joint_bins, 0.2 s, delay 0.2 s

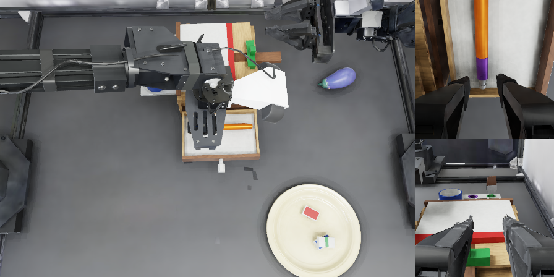R joints -58 16 43 -59 -73 27, 260 -103 175, 5 100 0, 100 -5 -1, 26. L joints 11 26 -7 1 75 11, 101 24 98, 1 6 -100, -100 -2 -1, 24. Camera -116 8 679, 30 1 -95, -1 -100 -1

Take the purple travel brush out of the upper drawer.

128 128 128 128 128 128 111 129 131 128 126 125 129 95
